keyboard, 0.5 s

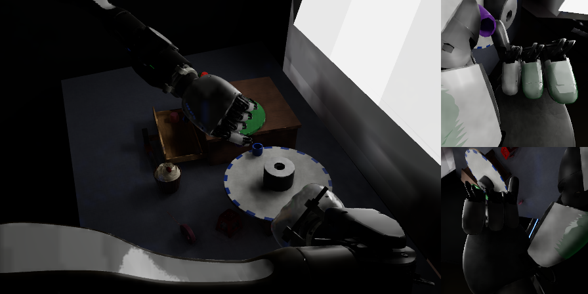R 152 525 363, 9 100 -3, 28 -5 -96, 70, tips 27 121 71, 30 27 78, 19 75 5, 35 73 -7, 50 72 -24. L 36 525 662, 23 96 -13, 58 -24 -77, 19, tips 39 -99 65, 38 -54 68, 19 -76 8, 34 -74 -5, 46 -74 -24. Camera 667, 0 64 77, 100 0 0

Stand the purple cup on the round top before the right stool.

R> z5 L> d82 f6 s81 i5 q8 j9 x19
